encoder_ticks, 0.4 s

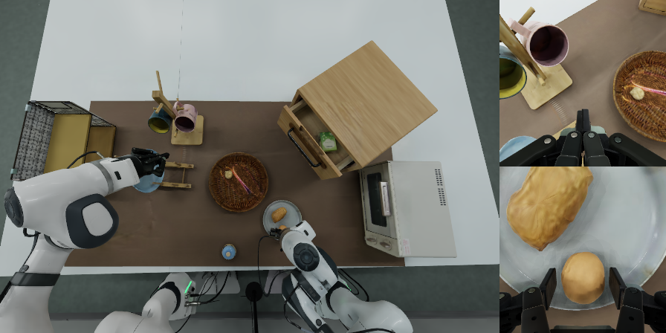R joints 39 -13 -1 -157 1 142 49, 297 -143 27, -1 0 -100, -17 -98 1, 59. L joints -20 -11 13 -125 -25 140 49, 602 305 277, 46 -35 -82, -61 -79 0, 0. Camera 465 13 868, 16 -1 -99, -1 -100 1
2491,1895,2040,265,2064,3663,2604,59,1824,1921,2191,630,1769,3644,2606,0

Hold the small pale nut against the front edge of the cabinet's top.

2490,1814,2040,335,2058,3525,2598,60,1824,1921,2191,630,1769,3644,2606,0
